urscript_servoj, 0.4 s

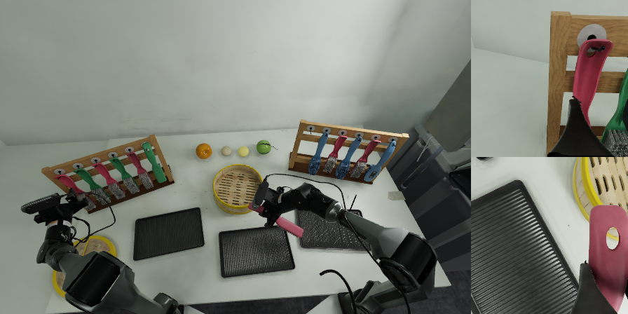R joints 38 93 -67 14 43 -36, 289 -30 155, 25 40 -88, 90 -43 6, 28. L joints 62 96 -59 68 -44 -54, 344 632 249, 91 35 -20, 36 -93 0, 39. Camera -71 74 926, 62 -2 -79, -6 -100 -2
servoj([0.6547, 1.6286, -1.1654, 0.2474, 0.7514, -0.6335]) # right
rq_move(184) # right
servoj([1.0843, 1.6795, -1.0210, 1.1852, -0.7682, -0.9343]) # left
rq_move(156) # left

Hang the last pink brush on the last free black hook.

servoj([0.4863, 1.4521, -1.0158, 0.3794, 0.5102, -0.6698]) # right
rq_move(224) # right
servoj([1.1016, 1.6535, -0.9811, 1.1881, -0.7774, -0.9349]) # left
